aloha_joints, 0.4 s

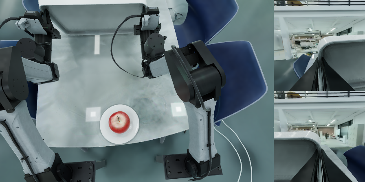R joints 18 134 70 84 16 -6, 570 -90 205, 94 3 34, 3 -100 1, 8. L joints 10 132 65 86 13 -3, 569 293 200, 94 -6 33, -5 -100 -3, 8. Camera 52 -7 611, 39 -6 -92, -7 -100 4
[0.176, 2.296, 1.134, 1.509, 0.224, -0.046, 0.09, 0.317, 2.333, 1.219, 1.465, 0.271, -0.107, 0.09]

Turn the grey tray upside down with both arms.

[0.162, 2.330, 1.130, 1.512, 0.226, -0.047, 0.21, 0.332, 2.382, 1.230, 1.474, 0.240, -0.112, 0.22]
